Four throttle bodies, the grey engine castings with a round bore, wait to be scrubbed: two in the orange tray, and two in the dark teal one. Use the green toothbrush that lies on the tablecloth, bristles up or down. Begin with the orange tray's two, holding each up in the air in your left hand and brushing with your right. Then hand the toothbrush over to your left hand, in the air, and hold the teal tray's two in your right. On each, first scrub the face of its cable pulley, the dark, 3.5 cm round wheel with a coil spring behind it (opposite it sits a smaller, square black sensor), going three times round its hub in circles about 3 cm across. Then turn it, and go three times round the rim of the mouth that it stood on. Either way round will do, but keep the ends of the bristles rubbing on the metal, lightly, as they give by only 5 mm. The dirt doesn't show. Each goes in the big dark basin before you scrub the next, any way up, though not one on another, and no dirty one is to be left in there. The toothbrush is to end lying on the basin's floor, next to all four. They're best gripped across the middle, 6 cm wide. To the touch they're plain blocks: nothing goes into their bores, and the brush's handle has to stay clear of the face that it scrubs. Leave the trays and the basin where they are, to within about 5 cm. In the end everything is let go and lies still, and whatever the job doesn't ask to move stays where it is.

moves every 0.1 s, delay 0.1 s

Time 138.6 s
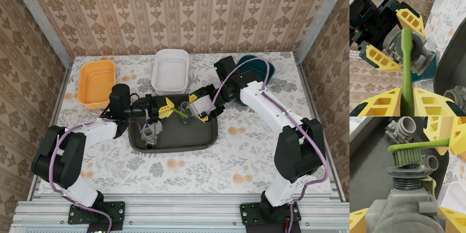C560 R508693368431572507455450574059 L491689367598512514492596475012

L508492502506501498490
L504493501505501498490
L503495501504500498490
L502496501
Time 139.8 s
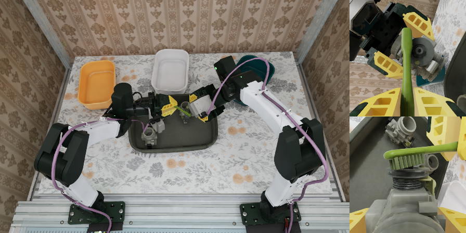C560 R509693369432573507455450574059 L493686367599508513495598481012

L499503499
L491507506496497502490
L482512512493494503490
L480518512488494505490
L480524509484494506490
L488528501481497507490
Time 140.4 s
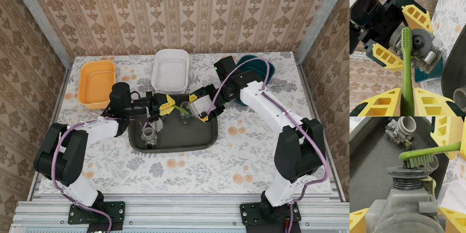C560 R509693369432573507455450574059 L489689370598511516493597476012

L494529495481499507490
L499526490482500506490
L503522488485502506490
L507513489492503503490
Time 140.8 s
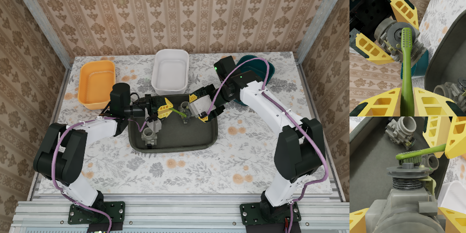C560 R509694369432573507455450574059 L488693369597517515489593464012

L512504489498504501490
L513494492505504499490
L512487495509503497490
L507481502513501495490
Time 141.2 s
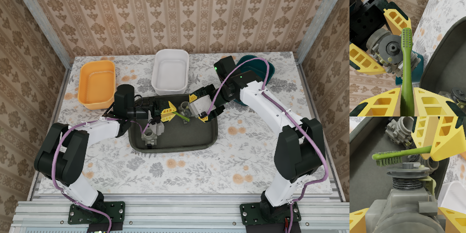C560 R508694369432573507455450574059 L493693365598516510488593466012

L502477507516499494490
L495479511515497495490
L491483514512496496490
L486493514505495498490
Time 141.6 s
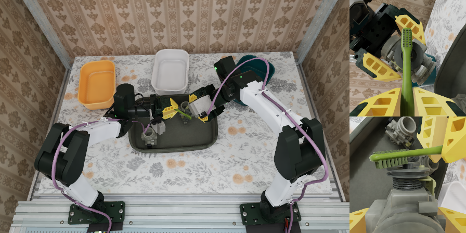C560 R508694369431572507455450574059 L493689366599511511492597476012

L483502514499494501490
L482511512493494503490
L483519508488495505490
L489524501484497506490
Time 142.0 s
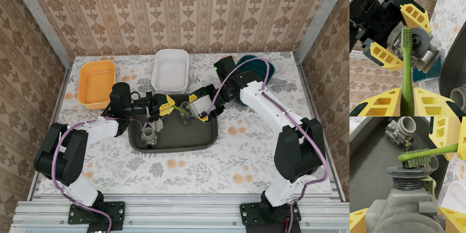C560 R508694369431572507455450574059 L490689370598511516493597475012

L493528495481498507490
L499525490483500506490
L503522487484502506490
L507513488491503503490
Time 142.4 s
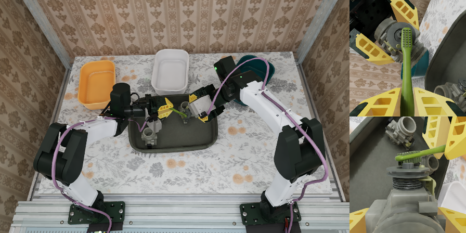C560 R508694369431572507455450574059 L489693369598517515490593464012

L511504489498504501490
L513494492504504499490
L512488495509503497490
L507482502513501495490
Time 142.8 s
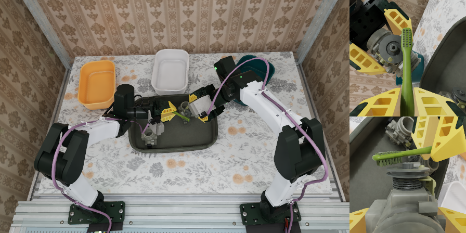C560 R508694369431572507455450574059 L493693365598516510488593466012

L502478507516499494490
L495480512514497495490
L490483514512496496490
L486494514505495499490
